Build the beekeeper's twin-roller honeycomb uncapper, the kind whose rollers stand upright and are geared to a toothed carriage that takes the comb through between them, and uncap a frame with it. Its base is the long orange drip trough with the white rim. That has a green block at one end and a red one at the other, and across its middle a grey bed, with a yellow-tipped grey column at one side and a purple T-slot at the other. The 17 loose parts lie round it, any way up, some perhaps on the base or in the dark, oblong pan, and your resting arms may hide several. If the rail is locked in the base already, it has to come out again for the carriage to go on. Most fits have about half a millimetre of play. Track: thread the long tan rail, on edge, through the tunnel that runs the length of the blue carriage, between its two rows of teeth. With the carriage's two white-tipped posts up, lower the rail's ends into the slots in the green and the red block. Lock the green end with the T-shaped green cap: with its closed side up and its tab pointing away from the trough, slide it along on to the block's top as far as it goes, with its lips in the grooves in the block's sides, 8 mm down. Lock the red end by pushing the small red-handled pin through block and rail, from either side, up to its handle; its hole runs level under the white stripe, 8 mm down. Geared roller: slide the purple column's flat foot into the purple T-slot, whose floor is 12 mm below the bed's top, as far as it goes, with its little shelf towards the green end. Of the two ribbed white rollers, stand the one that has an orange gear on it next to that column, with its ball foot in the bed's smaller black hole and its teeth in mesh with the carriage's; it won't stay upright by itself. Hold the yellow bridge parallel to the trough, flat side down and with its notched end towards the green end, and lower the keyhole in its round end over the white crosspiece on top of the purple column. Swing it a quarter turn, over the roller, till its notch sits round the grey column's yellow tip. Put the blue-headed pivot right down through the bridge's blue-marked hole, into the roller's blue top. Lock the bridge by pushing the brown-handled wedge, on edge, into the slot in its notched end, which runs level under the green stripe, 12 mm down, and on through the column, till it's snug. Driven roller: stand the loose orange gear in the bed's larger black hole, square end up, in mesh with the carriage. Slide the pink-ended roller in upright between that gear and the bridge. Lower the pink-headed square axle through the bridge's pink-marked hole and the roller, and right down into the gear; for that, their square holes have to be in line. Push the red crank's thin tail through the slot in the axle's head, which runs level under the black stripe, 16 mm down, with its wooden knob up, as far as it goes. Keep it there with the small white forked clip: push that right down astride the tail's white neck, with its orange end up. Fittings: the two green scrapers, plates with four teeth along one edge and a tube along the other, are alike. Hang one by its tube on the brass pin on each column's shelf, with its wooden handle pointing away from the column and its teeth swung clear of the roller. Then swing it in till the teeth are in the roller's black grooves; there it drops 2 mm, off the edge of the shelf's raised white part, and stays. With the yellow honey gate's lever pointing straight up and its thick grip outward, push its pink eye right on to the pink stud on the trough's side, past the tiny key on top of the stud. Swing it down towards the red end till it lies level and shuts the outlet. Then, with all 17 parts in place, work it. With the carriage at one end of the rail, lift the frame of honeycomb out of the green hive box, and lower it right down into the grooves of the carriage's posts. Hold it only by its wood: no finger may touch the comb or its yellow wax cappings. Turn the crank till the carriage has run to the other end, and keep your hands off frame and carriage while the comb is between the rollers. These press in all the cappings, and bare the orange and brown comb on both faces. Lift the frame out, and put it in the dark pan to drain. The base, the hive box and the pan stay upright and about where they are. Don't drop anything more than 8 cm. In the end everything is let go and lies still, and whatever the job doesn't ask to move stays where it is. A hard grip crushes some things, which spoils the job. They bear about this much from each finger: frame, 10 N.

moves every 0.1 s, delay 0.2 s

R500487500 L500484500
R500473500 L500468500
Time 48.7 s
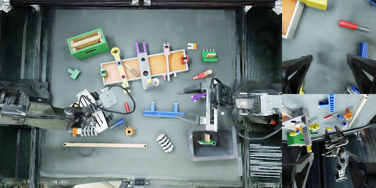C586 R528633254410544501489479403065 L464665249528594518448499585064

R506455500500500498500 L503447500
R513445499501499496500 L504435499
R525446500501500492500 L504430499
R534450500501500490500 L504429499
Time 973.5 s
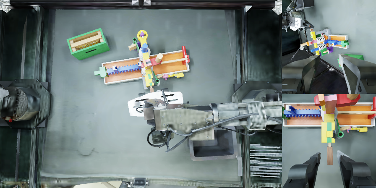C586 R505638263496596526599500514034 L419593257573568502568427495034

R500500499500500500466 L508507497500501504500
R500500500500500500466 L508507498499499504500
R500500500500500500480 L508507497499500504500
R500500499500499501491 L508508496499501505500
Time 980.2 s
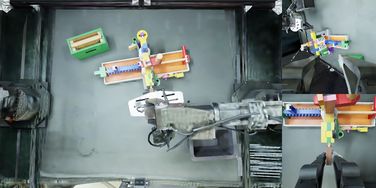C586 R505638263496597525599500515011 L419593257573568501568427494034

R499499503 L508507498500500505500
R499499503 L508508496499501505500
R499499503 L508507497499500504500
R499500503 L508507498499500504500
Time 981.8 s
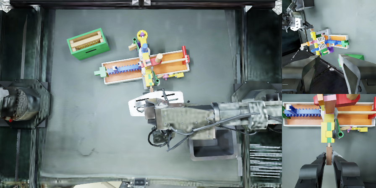C586 R505638263496597525599500515011 L419593257573568502568427495034

R499500503 L508508496500501505500
R499500503 L508508497500500505500
R499500503 L507507497499500505500
R499500503 L508507496499501504500
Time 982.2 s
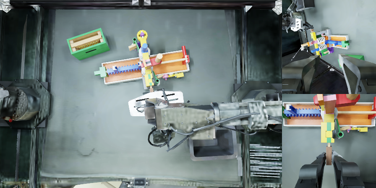C586 R505638263496597525599500515011 L419593257573568502568427495034

R499500503 L508507497500500504500
R499500503 L508507498500500504500
R499500503 L508508496499501505500
R499500503 L507508496499501505500
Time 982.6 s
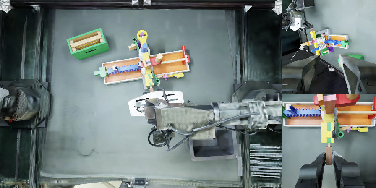C586 R505638263496597525599500515011 L419593257573568502568427494034

R499500503 L507507498499500504500
R499500503 L508507498499500504500
R499500503 L508507498499500504500
R499500503 L508507497499500504500
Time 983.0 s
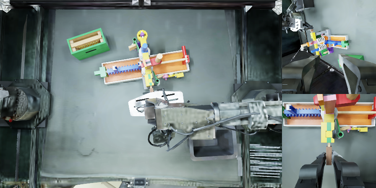C586 R505638263496597525599500515011 L419593257573568501568427494034

R499500503 L508507497499500504500
R499500503 L508507497499500504500
R499500503 L508507496499501504500
R499500503 L508508496499501505500
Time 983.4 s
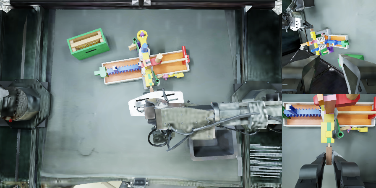C586 R505638263496597525599500515011 L419593257573568502568427495034

R499500503 L508508497499500505500
R499500503 L508507498500500504500
R499500503 L508508498500500505500
R499500503 L508508496499501505500
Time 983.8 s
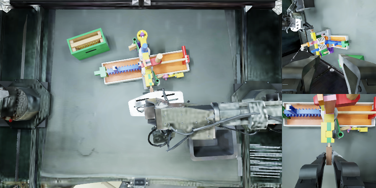C586 R505638263496597525599500515011 L419593257573568502568427495035

R499500503 L508507496499501504500
R499500503 L508507497499500504500
R499500503 L508507498499500504500
R499500503 L508508497499500505500
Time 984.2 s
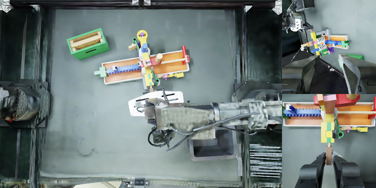C586 R505638263496597525599500515011 L419593257573568501568427494035

R499500503 L508508498499500505500
R499500503 L508507497500500504500
R499500503 L508507498499500504500
R499500503 L508508496499501505500
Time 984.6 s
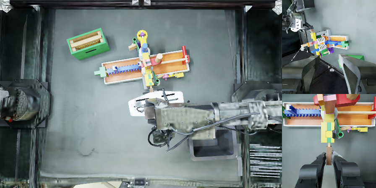C586 R505638263496597525599500515011 L419593257573568502568427495035

R499500503 L508508497499500505500
R499500503 L508507498499500504500
R499500503 L508507497500500504500
R499500503 L508507498500500504500
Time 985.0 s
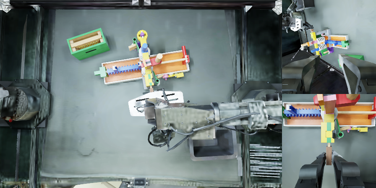C586 R505638263496597525599500515011 L419593257573568501568427494035

R499500503 L508508496499501505500
R499500503 L507508496499501505500
R499500503 L507508498499500505500
R499500503 L508507498499500504500
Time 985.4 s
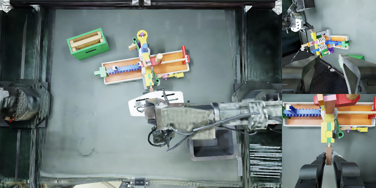C586 R505638263496597525599500515011 L419593257573568501568427494035

R499500503 L508507498499500504500
R499500503 L508507498499500504500
R499500503 L508507497499500504500
R499500503 L508507497499500504500
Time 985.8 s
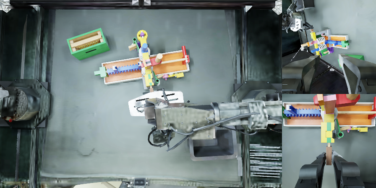C586 R505638263496597525599500515011 L419593257573568501568427494035

R499500503 L508507497499501504500
R499500503 L508508496500501505500
R499500503 L508507498499500504500
R499500503 L508507496499501504500
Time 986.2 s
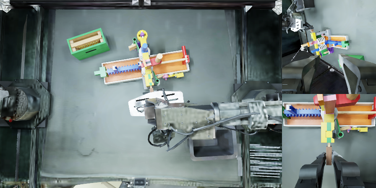C586 R505638263496597525599500515011 L419593257573568502568427495035

R499500503 L508508497499500505500
R499500503 L508507498500500505500
R499500503 L508507497499500504500
R499500503 L508507496499500504500
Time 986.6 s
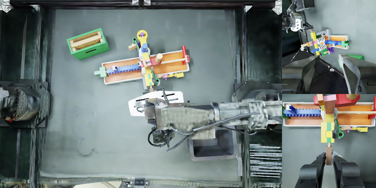C586 R505638263496597525599500515011 L419593257573568502568427494035

R499500503 L508507497499500504500
R499500503 L508507496500501504500
R499500503 L508507497500501504500
R499500503 L508508496499501505500
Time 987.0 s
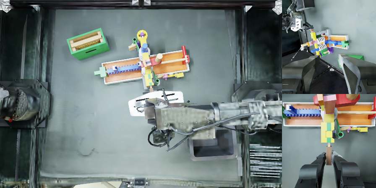C586 R505638263496597525599500515011 L419593257573568502568427495035

R499500503 L507508496499501505500
R499500503 L508507498499500504500
R499500503 L508507498499500504500
R499500503 L508507497499500504500
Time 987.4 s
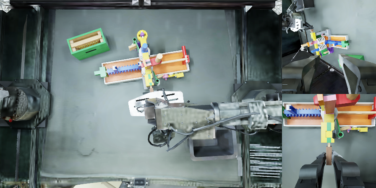C586 R505638263496597525599500515011 L419593257573568501568427494035

R499500503 L508507497499500504500
R499500503 L508507497499500504500
R499500503 L508507497499500504500
R499500503 L508508497499501505500
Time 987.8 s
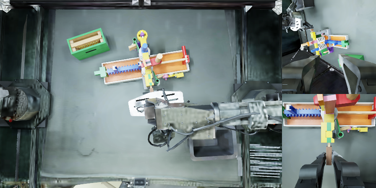C586 R505638263496597525599500515011 L419593257573568501568427494035

R499500503 L508508496499501505500
R499500503 L508508498499500505500
R499500503 L508507497499500504500
R499500503 L508507497499500504500
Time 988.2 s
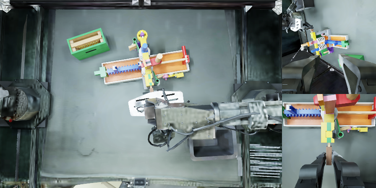C586 R505638263496597525599500515011 L419593257573568501568427494035

R499500503 L508507497499500504500
R499500503 L508507496499501504500
R499500503 L508508497499501505500
R499500503 L508508497499500505500
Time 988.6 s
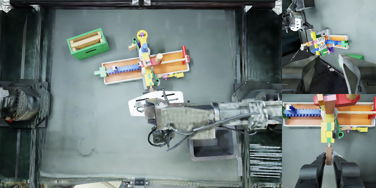C586 R505638263496597525599500515011 L419593257573568501568427494035

R499500503 L508507499499499504500
R499500503 L508507497499500504500
R499500503 L508507496499501504500
R499500503 L508507496499501504500
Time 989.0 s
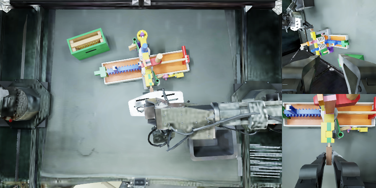C586 R505638263496597525599500515011 L419593257573568502568427495035

R499500503 L508508496499501505500
R499500503 L508508497499501505500
R499500502 L508507497500501504500
R500499501 L508507498499499504500
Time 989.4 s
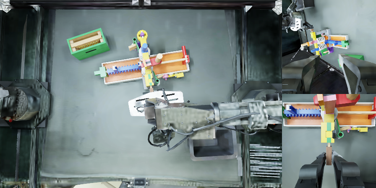C586 R505638263496597525599500515011 L419593257573568501568427494035

R500499501500500500527 L508507497499500504500
R500499501500500500527 L508508496499501505500
R500500497499499500516 L508508497499500505500
R499500491 L508508497500500505500
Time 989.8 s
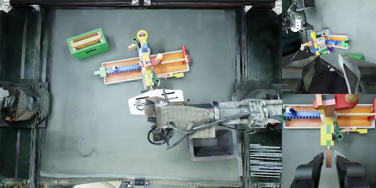C586 R505638266496596527599500513035 L419593257573568501568427494035

R500500490 L508507497500500504500
R500500489 L508507496499501504500
R500500489 L508507496500501505500
R501486485 L508508498500500505500
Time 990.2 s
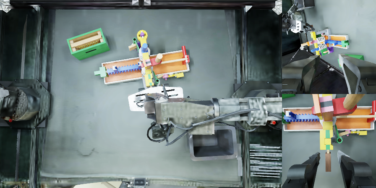C586 R505638267496596527599501513037 L419593257573568501568427494035

R501472482 L508507497499501504500
R501457484498502500500 L508507497499500504500
R501449486496505501500 L508507498499499504500
R501455496494510501500 L508507496499501504500
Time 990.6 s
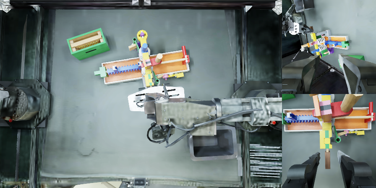C586 R505631266497596527599500511037 L419593257573568502568427494035

R501465506492515502500 L508507496499501504500
R501474516491518502500 L508507497499500504500
R501479519491518501500 L508508497499500505500
R501484518491517500500 L508507497500500504500
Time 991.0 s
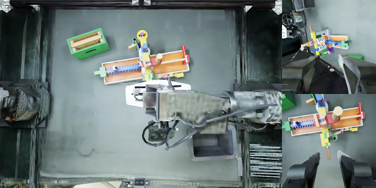C586 R506618271499598520600502494037 L419593257573568501568427494035

R501487517491517501500 L508507497500500504500
R502489518490517501500 L508508495500502505500
R503491519490517501500 L507508496500501505500
R503499518491516501500 L507507498499500504500
